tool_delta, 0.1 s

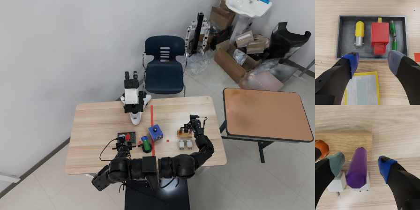R 230 1300 531, 1 99 16, 100 -1 -6, 49. L -265 1307 452, -8 67 74, 99 1 10, 40. Camera 1380, -2 86 50, 100 2 0

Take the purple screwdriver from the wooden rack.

R497500507500499500500 L485497484501508497525
